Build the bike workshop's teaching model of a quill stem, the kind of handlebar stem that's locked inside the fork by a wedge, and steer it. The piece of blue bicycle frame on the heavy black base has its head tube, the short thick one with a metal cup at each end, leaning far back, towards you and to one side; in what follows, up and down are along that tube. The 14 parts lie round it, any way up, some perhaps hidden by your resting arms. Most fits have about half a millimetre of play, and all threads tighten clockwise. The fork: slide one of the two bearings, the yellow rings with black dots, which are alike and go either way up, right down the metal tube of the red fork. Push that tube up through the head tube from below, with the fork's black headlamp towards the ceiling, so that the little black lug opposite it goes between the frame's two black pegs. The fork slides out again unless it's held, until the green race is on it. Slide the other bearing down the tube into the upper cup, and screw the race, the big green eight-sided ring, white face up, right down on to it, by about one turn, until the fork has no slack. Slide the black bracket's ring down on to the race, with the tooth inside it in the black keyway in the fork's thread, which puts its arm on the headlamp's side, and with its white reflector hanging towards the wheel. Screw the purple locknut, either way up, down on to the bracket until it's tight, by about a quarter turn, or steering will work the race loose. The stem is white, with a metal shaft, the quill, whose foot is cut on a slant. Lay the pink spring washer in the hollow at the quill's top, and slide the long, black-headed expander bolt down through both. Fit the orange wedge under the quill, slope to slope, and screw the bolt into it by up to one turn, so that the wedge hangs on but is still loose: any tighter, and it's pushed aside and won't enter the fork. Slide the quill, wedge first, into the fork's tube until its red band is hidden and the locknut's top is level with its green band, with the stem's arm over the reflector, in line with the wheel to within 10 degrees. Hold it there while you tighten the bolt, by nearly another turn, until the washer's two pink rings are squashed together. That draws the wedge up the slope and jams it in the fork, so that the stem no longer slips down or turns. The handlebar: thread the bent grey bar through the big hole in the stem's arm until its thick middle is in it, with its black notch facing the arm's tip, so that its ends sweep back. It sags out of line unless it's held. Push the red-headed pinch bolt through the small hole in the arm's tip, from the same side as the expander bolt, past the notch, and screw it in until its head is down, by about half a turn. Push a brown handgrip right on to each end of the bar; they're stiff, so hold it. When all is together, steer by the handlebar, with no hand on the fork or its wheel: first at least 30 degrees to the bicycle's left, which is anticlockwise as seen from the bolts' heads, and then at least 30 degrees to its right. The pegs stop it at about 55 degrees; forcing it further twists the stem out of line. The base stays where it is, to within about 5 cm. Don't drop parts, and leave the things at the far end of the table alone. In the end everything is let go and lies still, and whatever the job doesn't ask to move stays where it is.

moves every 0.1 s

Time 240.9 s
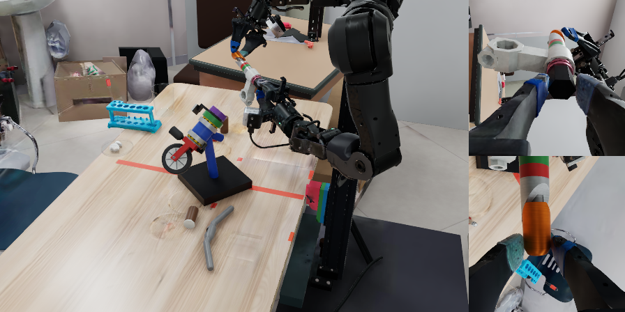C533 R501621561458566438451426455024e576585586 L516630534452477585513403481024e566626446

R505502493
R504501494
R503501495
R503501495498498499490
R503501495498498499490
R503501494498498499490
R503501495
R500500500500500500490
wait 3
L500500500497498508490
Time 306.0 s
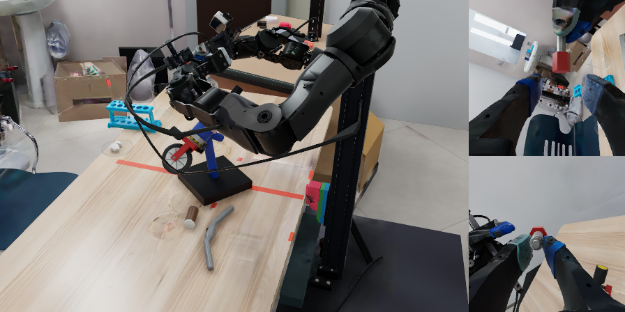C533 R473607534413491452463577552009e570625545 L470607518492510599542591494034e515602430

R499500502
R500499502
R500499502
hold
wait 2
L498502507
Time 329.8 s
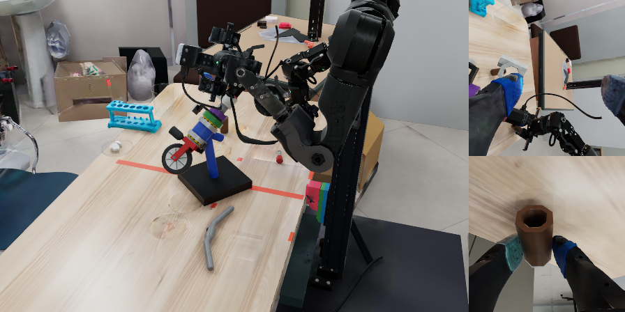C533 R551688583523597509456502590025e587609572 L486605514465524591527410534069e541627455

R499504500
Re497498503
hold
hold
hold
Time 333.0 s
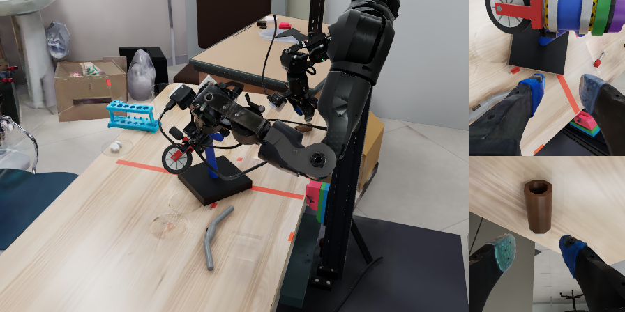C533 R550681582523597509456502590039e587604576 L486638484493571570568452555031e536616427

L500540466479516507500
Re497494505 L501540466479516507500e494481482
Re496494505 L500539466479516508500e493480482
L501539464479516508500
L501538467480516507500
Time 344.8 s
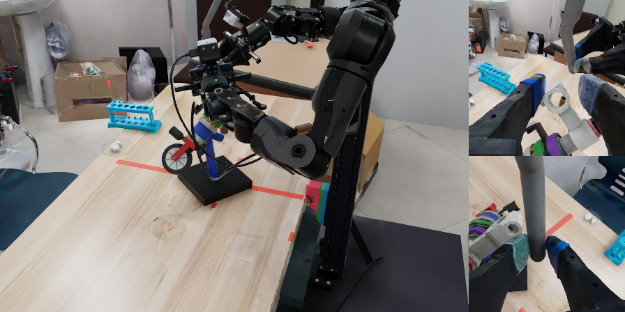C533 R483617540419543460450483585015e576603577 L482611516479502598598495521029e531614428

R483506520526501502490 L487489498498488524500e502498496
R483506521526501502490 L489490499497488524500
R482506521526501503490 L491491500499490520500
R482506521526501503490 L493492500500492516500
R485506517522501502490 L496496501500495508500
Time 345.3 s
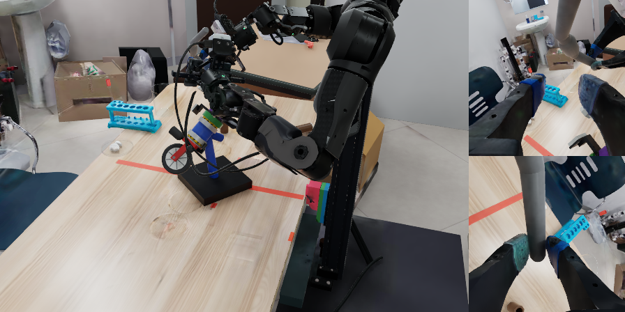C533 R475620548416551482453447570015e569603577 L476607515463496593589529536029e532614428

R487505515519501501490 L500497501
R491504511514501500490
R493502508510501501490
R496501504505500500490
R499501502
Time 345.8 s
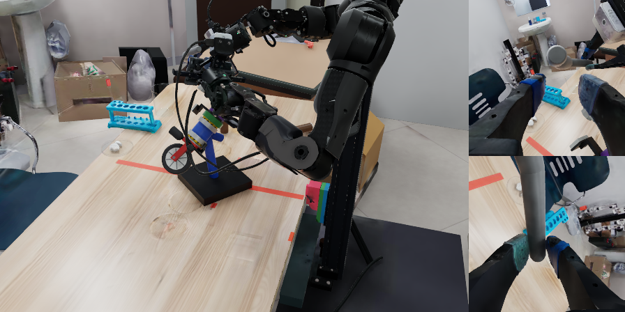C533 R471622553415552494454432557015e565603576 L476606515462495592588530538029e532614428

hold
hold
hold
L495500507499500498500
L490500513499500496500
L492498510
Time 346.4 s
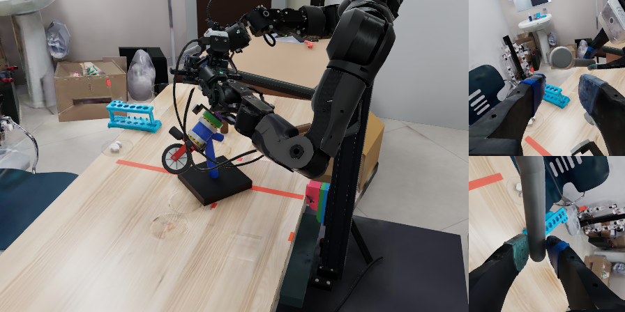C533 R471622553415552494454432557015e565602576 L474607517461497592588528538030e530615431

L494498509
L495500510
L496499511499501499500
L496499509
L497499508
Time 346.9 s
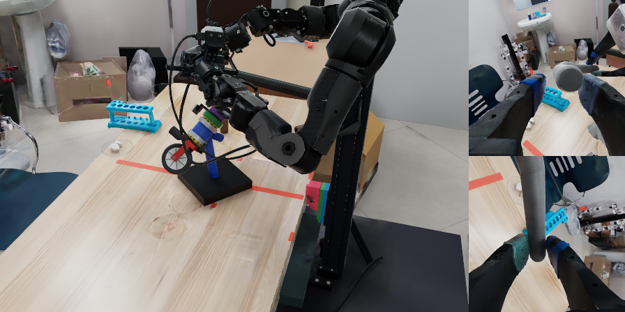C533 R471622553415552494454432557015e565602576 L472606522461498592588527538030e527616435

L497500508
L497500507
L498499506
L498500505
L499500503500500500470
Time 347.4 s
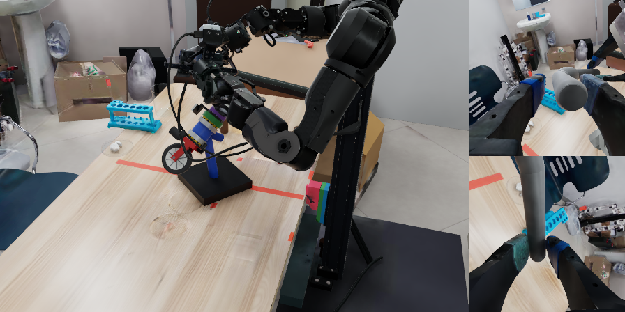C533 R471622553415552494454432557015e565602576 L471606524461498592589527538023e526616437

L499500501500500500470
L500500501500500500483
L500500501500501500486
L500500501500501500486
L500500501500500500486
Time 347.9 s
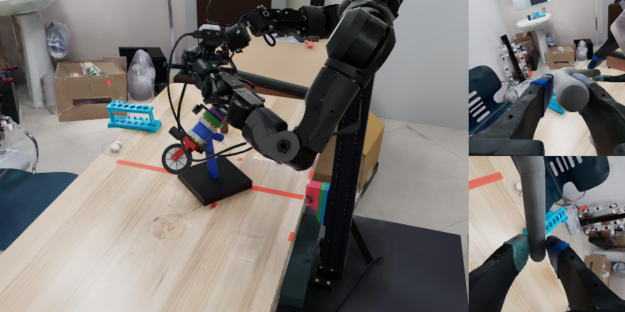C533 R471622553415552494454432557015e565602576 L470606525461498592589526538015e526616437

hold
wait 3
R500500500500500501516
R500500500500500500516
R508496500500500500513
R516491500
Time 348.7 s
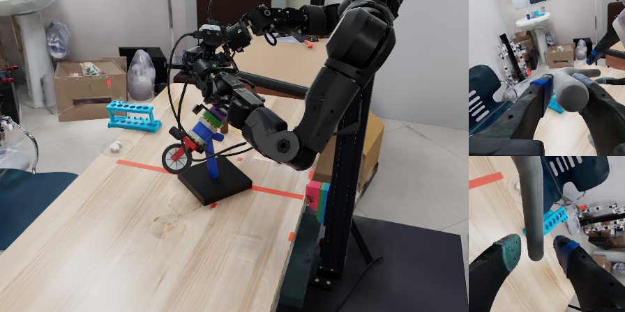C533 R471622553415552494454432557029e566602577 L471607525461499592589526538015e526616438

R520488500
R519487500
R511492500
R504497500
hold
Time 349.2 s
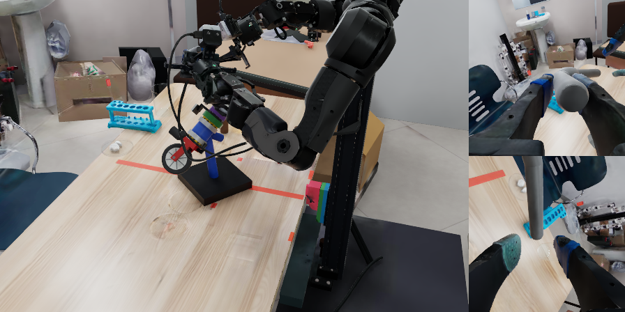C533 R478617553415552494454432557029e572599580 L471607525461499592589526538015e526616438

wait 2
R515505498503498494505
R530510496505496488505
R545517492508492482500
R554522490510490479500
R554530488511490477500
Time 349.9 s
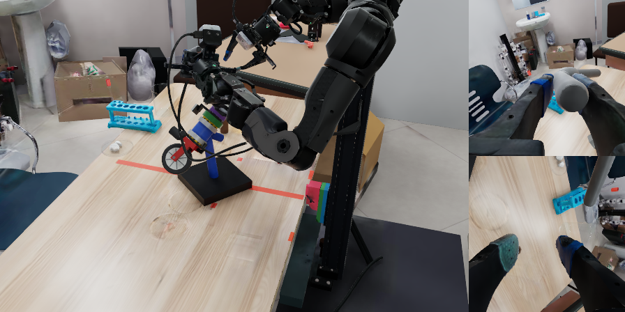C533 R496625551433574495432441543034e577595582 L471607525461498592589526538015e526616438

R551537486511490476500
R547545484510489476500
R544549484510489476500
R539554484509490477500
R534556484509491478500
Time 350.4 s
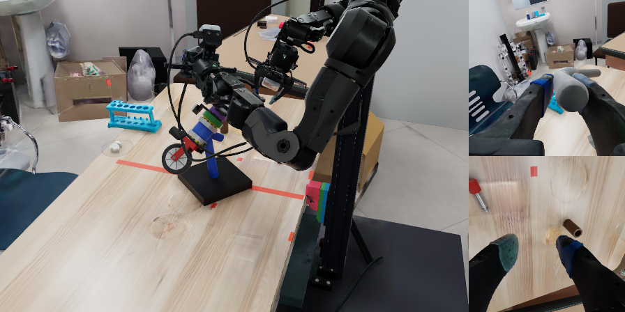C533 R518649543468595502407468520034e575599580 L471607525461498592589526538015e526616438

R529560486509492478500
R524561485508492479500e477523481
R519555489507494483500e478519481
R514548493507494486500
R509534495505496490500
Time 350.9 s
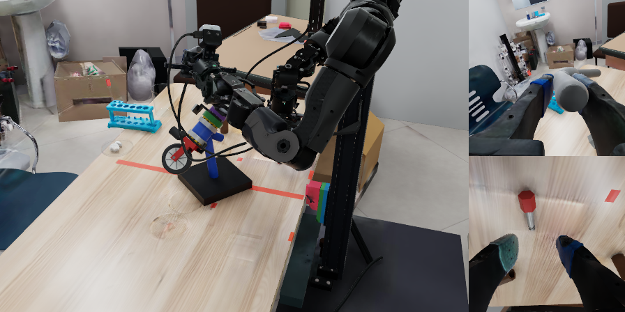C533 R528676537497599513400496507034e567610571 L471607525461498592589526538015e526616438

R508525495503497492500
R504513498502499496500
R502505500
hold
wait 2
R501509501500499501500
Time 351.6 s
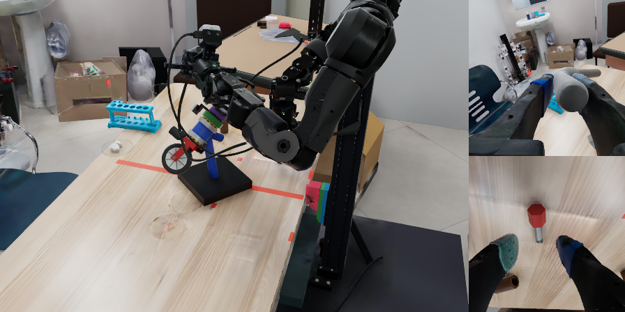C533 R529680536501599515400501506034e565612568 L471607525461498592589526538015e526616438

R502516502499498502500
R504517503
R503509502
R500507503
R500508501
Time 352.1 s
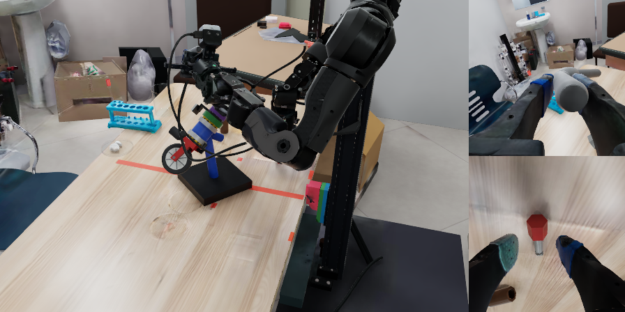C533 R530686537499599514400499504034e566613567 L471607525461498592589526538015e526616438

R501509502e505506495
R501509501e506506494
R500508500
R499507501
R499506501
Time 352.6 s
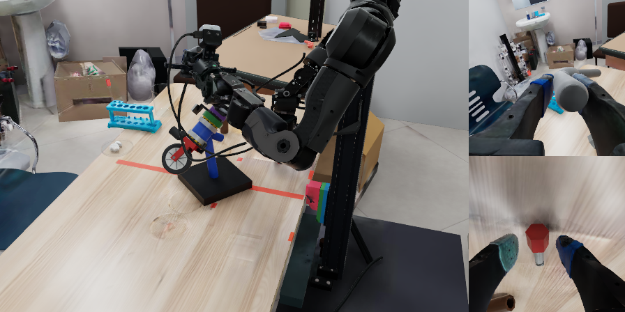C533 R530690538499599514400499504034e567615565 L471607525461498592589526538015e526616438

R500503500500500500466
R501501500500500500466
R500501501500500501480
R500501500500500500483
R500501499499500500483
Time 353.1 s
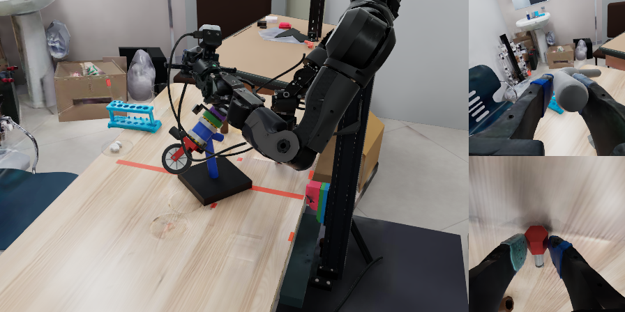C533 R530691538499599514400499503019e567615565 L471607525461498592589526538015e526616438

R501501500500500500483
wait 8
R500486500498501501490 L504492488500502505490
R499470500495501502490 L508483477501504511490
R491460500487501508490 L511477460501506518490
R485458499481502512490 L516479451500508522490
R484461502479504514490 L517488445500508524490
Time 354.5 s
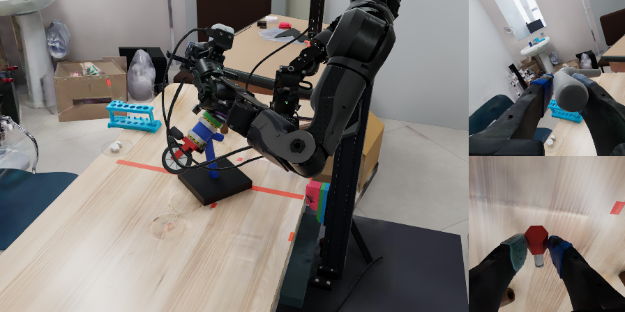C533 R528676538490599493401490508019e573607574 L476596509474485595581551530015e530609424

R484464500477504514490 L518497445501509524490
R485467502477504514490 L516513447500508521490
R486468501477504514490e517469516 L513522449500506520490
R488472502481503512490e513473512 L508524469500503513490
R490476503484503510490 L503522488499501507490
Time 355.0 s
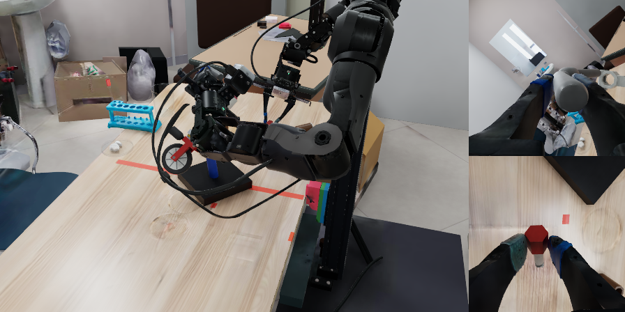C533 R521659537467584457406474522019e582593583 L484600488494478597562576521015e536601414

R489474502481503511490 L501511497
R487470503478504513490 L499505499
R486469505478505513490
R486469504477505513490
R486468504477505513490
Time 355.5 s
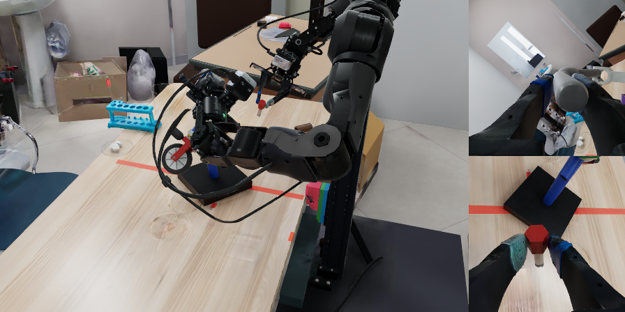C533 R515642538447550431415467541019e586589584 L484603488495479598561577520015e536602414

R487469505478505513490
R487469504477505513490
R486469503476505513490
R486469502476504513490
R486469502477504513490
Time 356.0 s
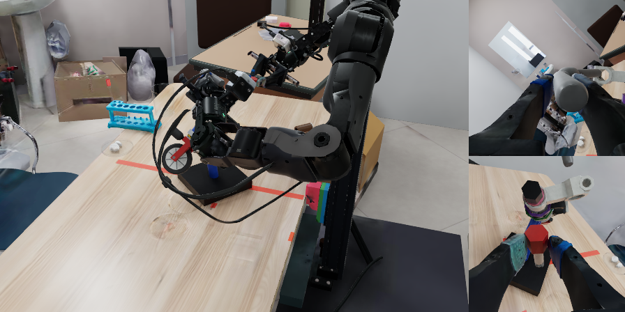C533 R509626540435504424426471561019e585593583 L484603488494479598561577520015e536602414

R486468502476505514490
R487468502476505514490
R487468502476504513490
R486467503476504513490
R488471502479504512490
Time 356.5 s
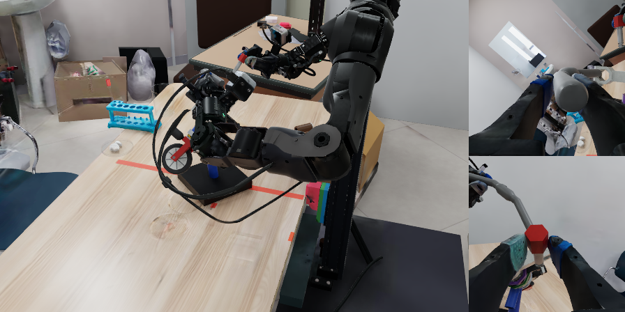C533 R503611542434458437437485576019e581602578 L484603488494479598561577520015e536602414

R490475502481503511490e492520486
R493482502486502508490e495516489
R495487502490502505490
R497493502496501503490
R499496501
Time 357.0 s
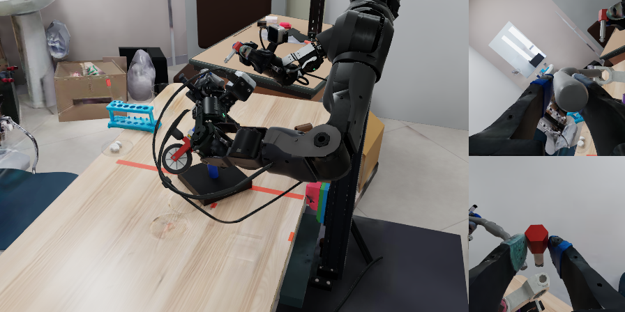C533 R501605543437442448441493580019e579607575 L484603488494479598561577520015e536602414

hold
R500498500
R500498500
R500498500
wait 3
L500503502
L500505504500499501490
L500506506
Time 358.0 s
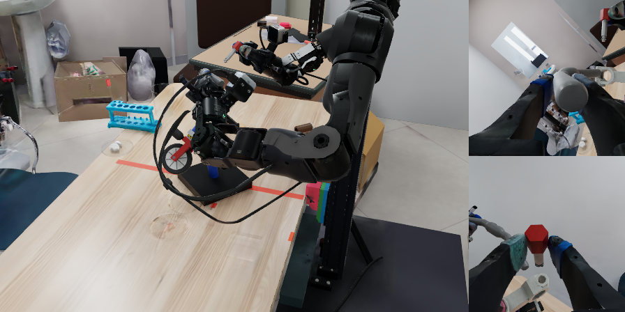C533 R501604543438441448441492580019e579607575 L484603489494477597560577522015e537603415

L501506507
L501504505
L501503504
L500504504
L501504505
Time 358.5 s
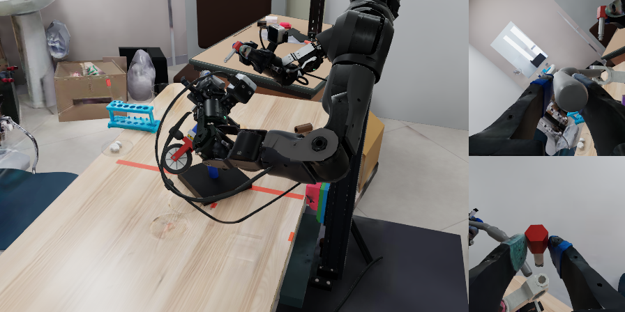C533 R501604543438441448441492580019e579607575 L484605491493477597561577522015e536605416

L501504505
L501503505
L501503504
L500503504
L500503504
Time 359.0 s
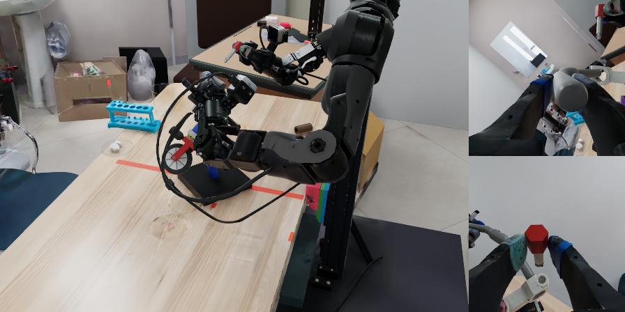C533 R501604543438441448441492580019e579607575 L484606492493477597561576522015e536606417

L500503504
L501503503
L501503504
L501503504
L501504505
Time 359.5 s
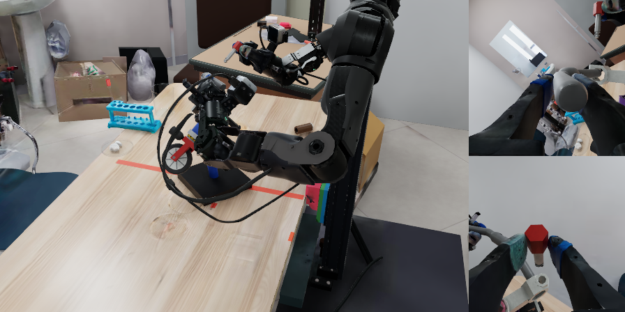C533 R501604543438441448441492580019e579607575 L484608494493478597561577522015e536607418

L501504505
L501504506
L501505507
L501504505
L501504505
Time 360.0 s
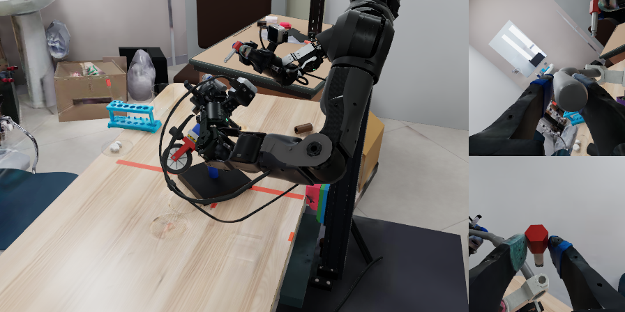C533 R501604543438441448441492580019e579607575 L485609496493478597561576522015e536608419

L501504506
L501504506
L501504506
L500505506
L501504506
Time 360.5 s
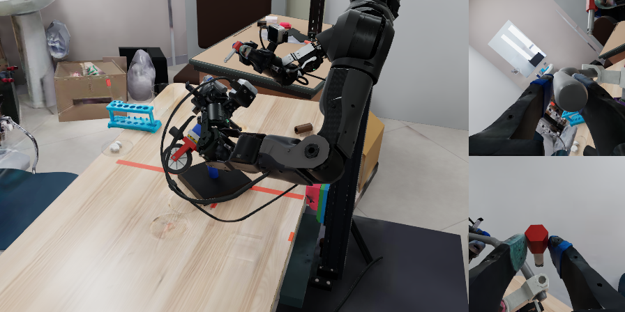C533 R501604543438441448441492580019e579607575 L485611499493478597561576522015e535610421

L501504506
L501505506
L501504506
L501504506
L501505507
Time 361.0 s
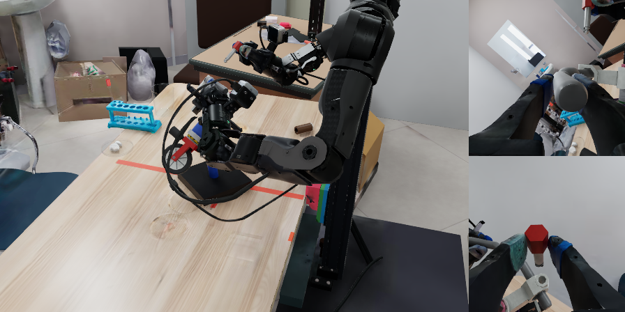C533 R501604543438441448441492580019e579607575 L485614502493478597561577522015e535612423

L501505506
L501504506
L501504506
L501504506
L501504506
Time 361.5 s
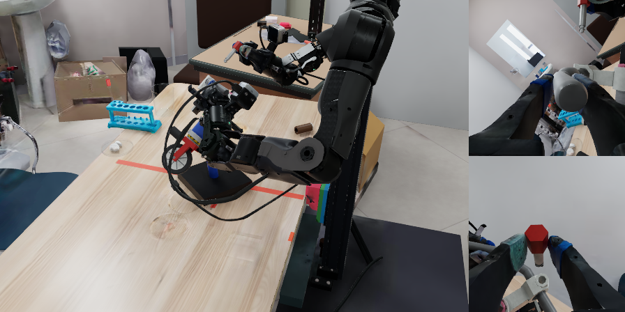C533 R501604543438441448441492580019e579607575 L486616504493478597561576522015e535613425

L501505507
L501504505
L501504505
L500504506
L499502507497503499490
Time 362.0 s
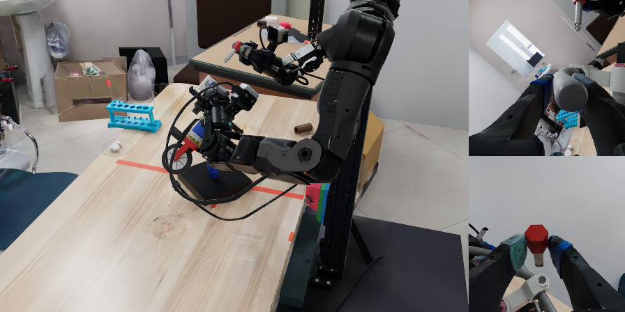C533 R501604543438441448441492580019e579607575 L486617507494478597561576521015e534614427

L497499506494506497490
L496498504494505498490
L495498503495505498490
L495499504494506497490
L496498503495505498490
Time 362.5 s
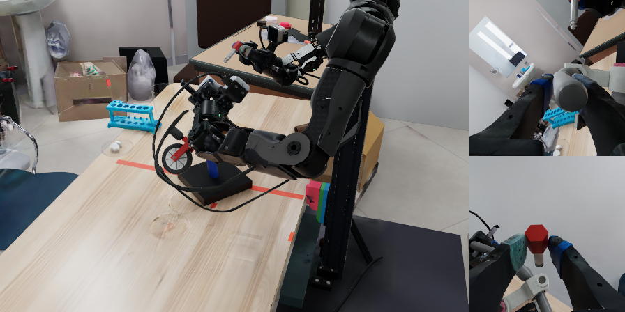C533 R501604543438441448441492580019e579607575 L484617509502487599567574509015e529613428

L497498503494505498490
L496498504493506497490
L495498503494505498490
L496499503495505498490
L497500504494506496490
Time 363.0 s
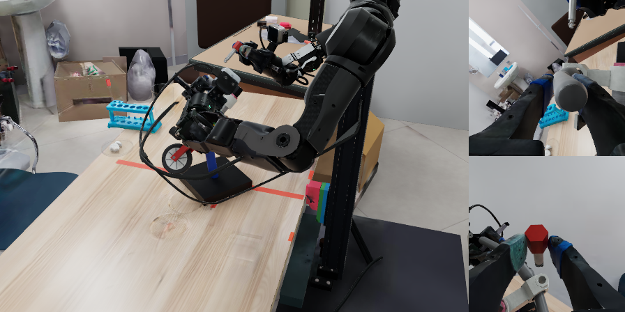C533 R501604543438441448441492580019e579607575 L482616511509495599570571498015e524611430

L497499505495506497490e485488502
L498499505495505498490e485487502
L498500504495504498490
L498500503497502499490
L499502503
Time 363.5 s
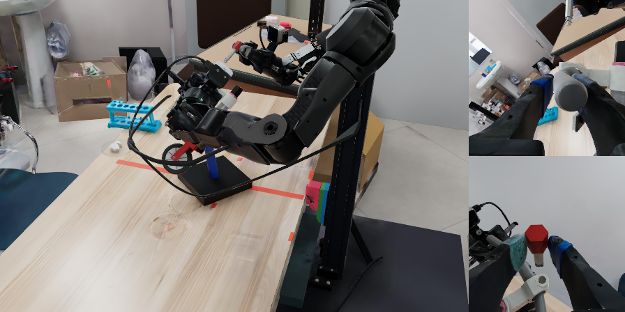C533 R501604543438441448441492580019e579607575 L481617513516502599573567487015e519607431

L501503505
L501503505e493493500
L501503505e493491499
L500501503
L500501503
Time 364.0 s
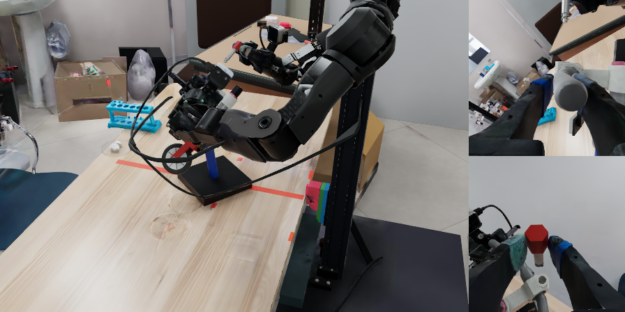C533 R501604543438441448441492580019e579607575 L481619516516503599573567486015e517605432

L500502504
L501503505
L501503505
L501502505e495495502
L501502505e494494502
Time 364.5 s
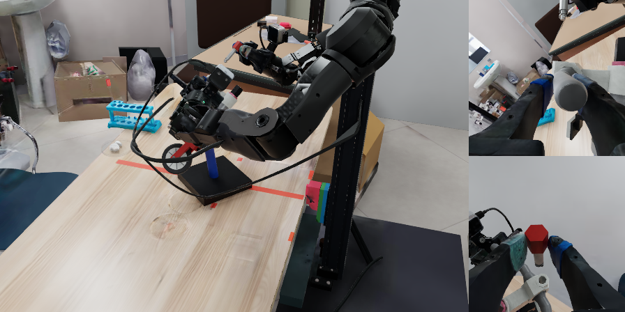C533 R501604543438441448441492580019e579607575 L482621518516502599574566487015e516605433

L500501502
hold
L499498499
L499498499
L500498499
hold
R495504498
R491508497499501499490
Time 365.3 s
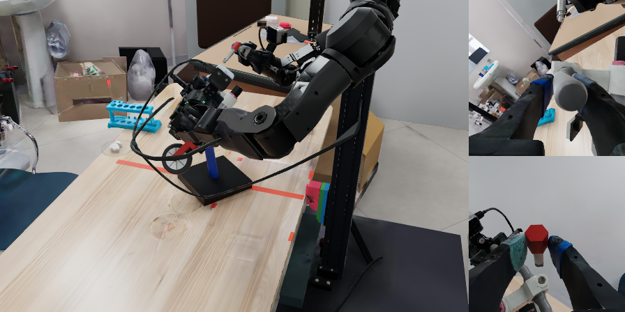C533 R500605543438441449441492580019e578608574 L482621518516503599573567486015e515605434

R491510497
R493509497
R495506498
R496505498
R496506497
